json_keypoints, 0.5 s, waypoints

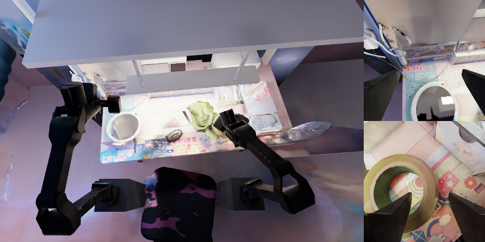R 290 -259 52, 41 -22 -88, -60 -79 -9, 51. L 354 303 270, 76 -2 -65, -4 -100 -1, 86. Camera -12 -2 902, 38 -1 -92, -1 -100 1
{"right": {"points": [239.9, -232.6, 157.7, 310.9, -230.4, 54.6, 268.2, -286.8, 48.4]}, "left": {"points": [262.1, 305.9, 347.3, 351.7, 250.1, 269.3, 355.6, 356.0, 270.2]}}

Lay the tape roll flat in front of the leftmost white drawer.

{"right": {"points": [258.3, -229.1, 140.9, 319.3, -234.1, 31.5, 275.2, -291.8, 33.7]}, "left": {"points": [262.1, 305.8, 347.5, 351.8, 250.1, 269.6, 355.7, 356.0, 270.5]}}
